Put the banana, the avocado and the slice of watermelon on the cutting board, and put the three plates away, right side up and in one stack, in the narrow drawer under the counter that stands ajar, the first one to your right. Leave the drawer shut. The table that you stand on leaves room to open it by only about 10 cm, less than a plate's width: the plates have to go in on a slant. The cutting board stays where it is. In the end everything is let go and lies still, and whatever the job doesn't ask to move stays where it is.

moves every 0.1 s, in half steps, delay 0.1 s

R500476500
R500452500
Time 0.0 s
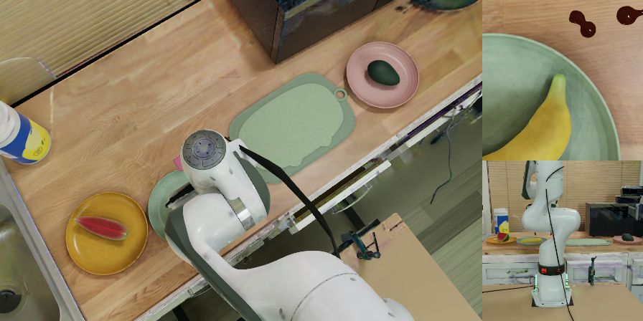C575 R484735292498600499584502554091e547619205

R475428491500492500500
R452410480500482500500
R405428457501464498500
R369456439501450498500
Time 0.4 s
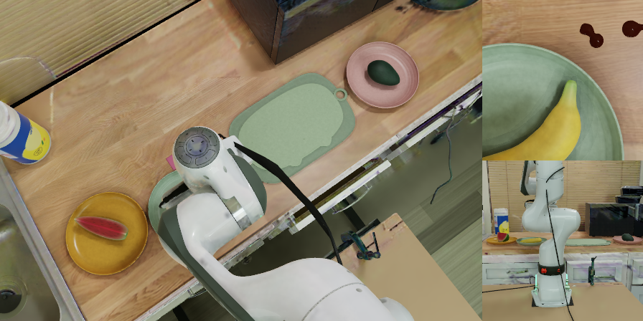C575 R479726290498600500581502559091e548619204

R345484428499440497491
R335500429498436496491
R333508437496436495491
R330510447496436495495
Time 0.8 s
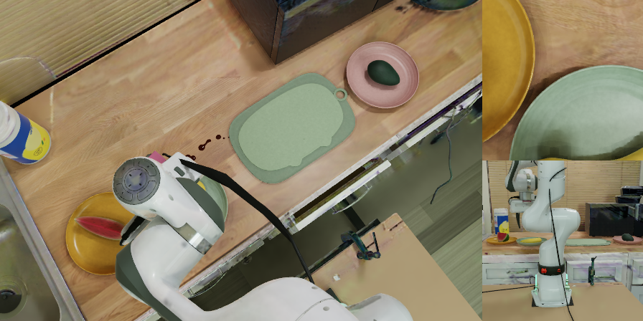C575 R456724277498600501559500580081e544619207

R343510457496442495493
R355510464498446496495
R390508479498460496500
R419504489498470496500
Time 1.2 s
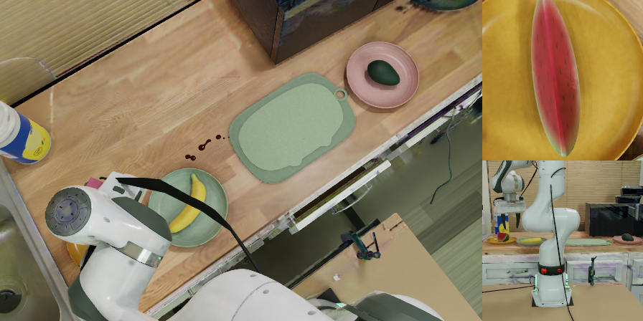C575 R437725269498600501538500592074e536620215

R452500500498482496500
R474496506498488496500
R489492507498492495500
R494492506500494496500
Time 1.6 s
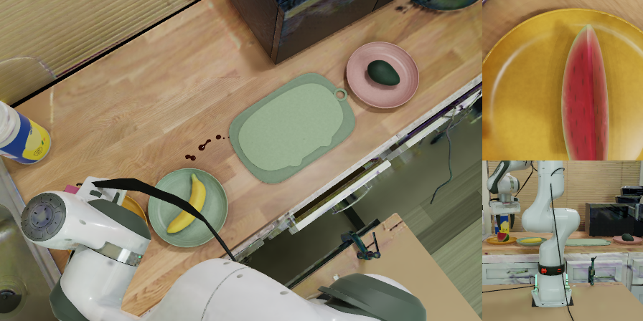C575 R429727268498600500531500595074e531621220

R495492504500494496500
R495492504499494497500
R496494502
R496496502
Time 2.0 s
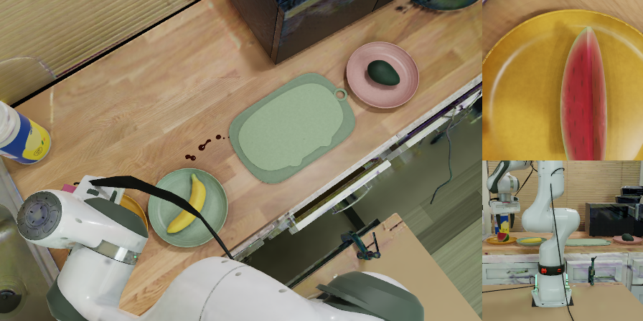C575 R429726268500600500529500596074e530621220

hold
hold
hold
hold
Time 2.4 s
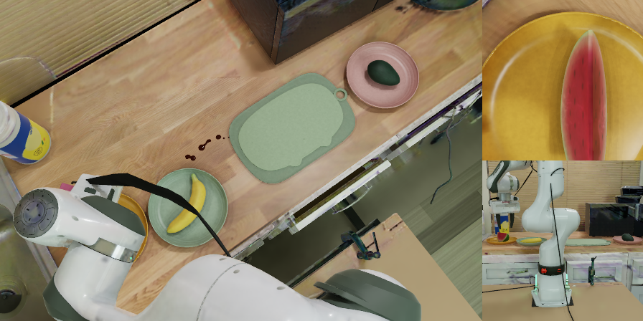C575 R429726269500600500528500596074e530621221

hold
R483514506500504500500
R464530514
R448562519500506500500
R434588522500508500500
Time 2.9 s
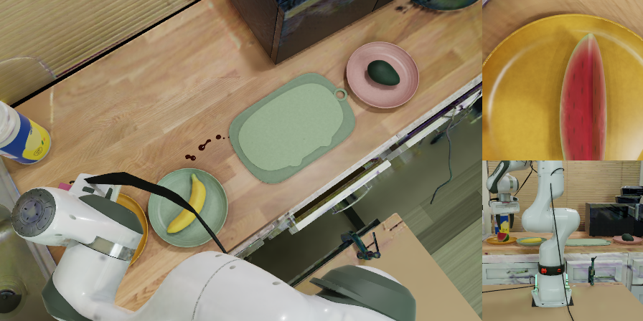C575 R427728270501600500527500596074e527623224

R434602520501508503500
R438606516500508504500
R453586510500508504500
R466564508500508504500
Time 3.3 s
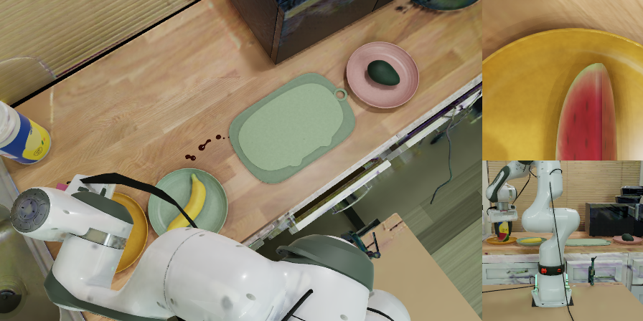C575 R420743272503600499528500596074e519627233

R475534507502508505500
R483512506503508506500
R485500505503506506494
R488496505504506505494
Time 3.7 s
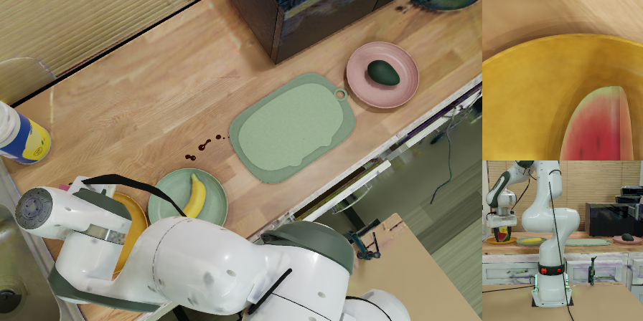C575 R419748272503600498528501596072e516630236

R489498503504506505488
R491498504504506505488
R494500503504506505488
R496500502502504504488
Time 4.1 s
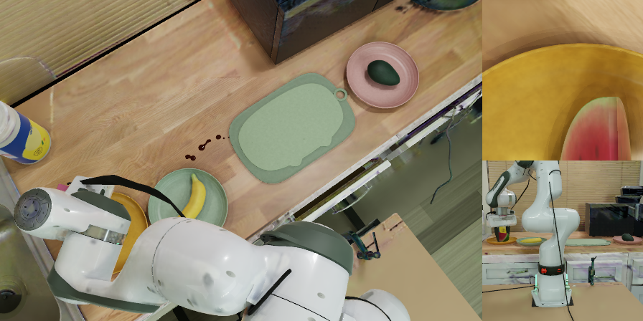C575 R417747273501600499530500595055e516630236

R502502501501502503488
R504502498500500500488
R506502497500500500488
R506502497500500500488
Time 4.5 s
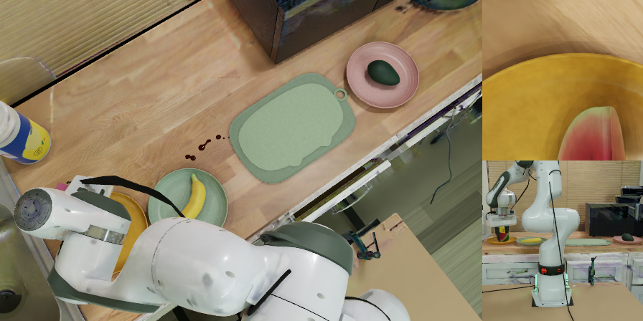C575 R416747273500600500531500595044e516630236

R506502497500500500494
R506502497500500500494
R506502497500500500494
R506502497500500500504
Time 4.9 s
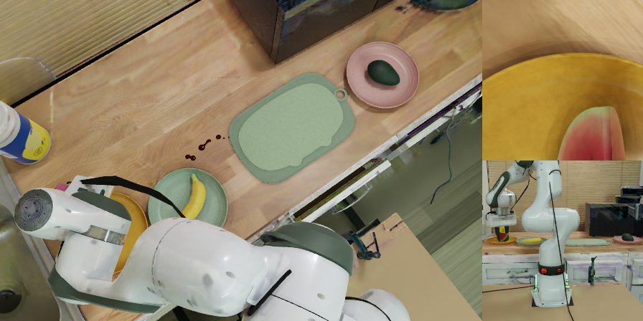C575 R416747273500600500531500595044e516630236

R506502497
R506502497
R504502498
R503502499
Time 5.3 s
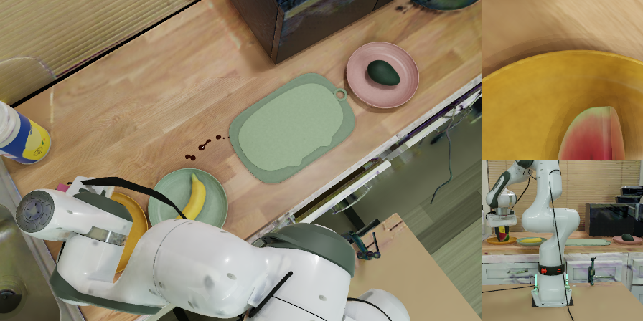C575 R417747273499600501531500595044e516629236

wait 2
R501490498
R501478498
R501444498
R500410500
R516386509
R529374519498502499500
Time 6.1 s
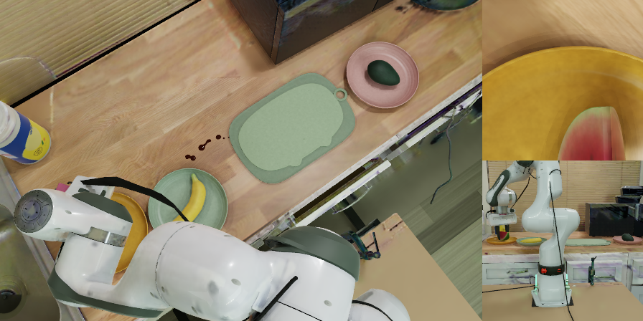C575 R418743273500600501532499595044e518628234

R564398541498504499500
R595428559497506501500
R626460574497506501500
R646482579497508501500
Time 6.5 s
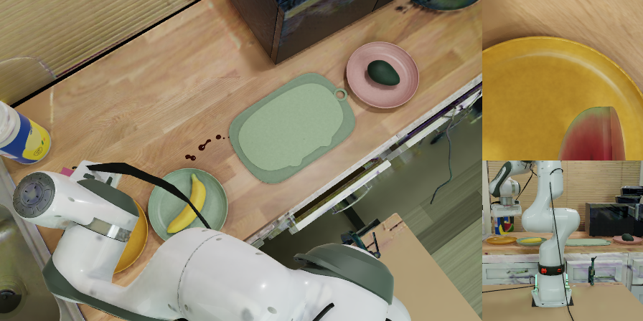C575 R429731281501600501538499593044e526624228

R654490578497508501500
R650490576500508504500
R645488578502508505500
R643488577503508506500
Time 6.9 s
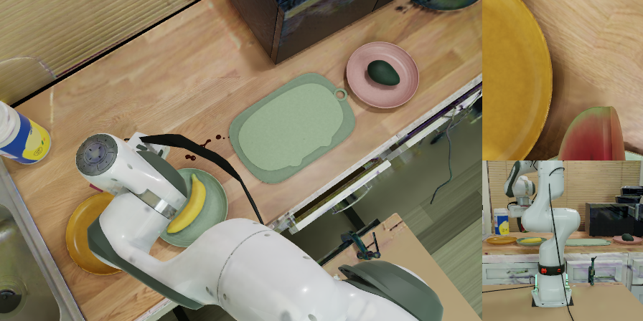C575 R454733294503600499545500589044e534621223

R640488577503508506500
R637490578503508506500
R636490580503510506500
R634490583503510506500
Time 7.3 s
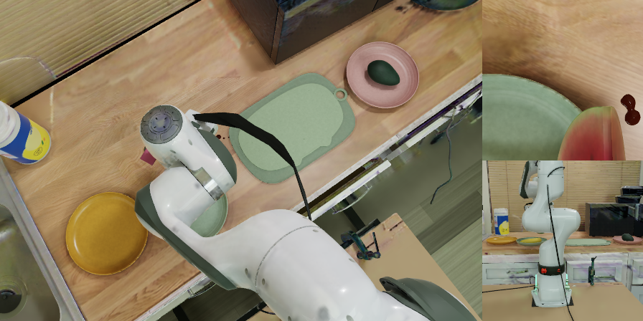C575 R478734306503600499552500585044e540619220

R635490586502508505500
R636492589502508505500
R635492590504508505500
R636494593504508505500
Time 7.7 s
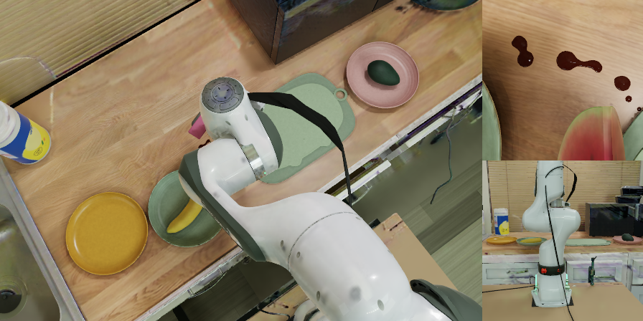C575 R501735317501600498559501580044e544619221

R635496595503508502500
R636498600503506502500
R630506604504506500500
R623510607503504499500
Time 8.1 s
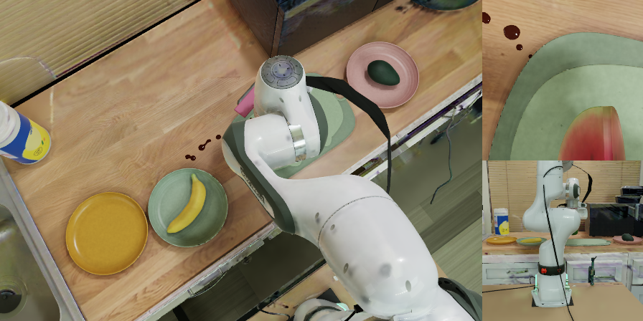C575 R524736327500600499566501575044e546620224

R582538586
R545560567
R511560550503494499500
R496548539503494499500
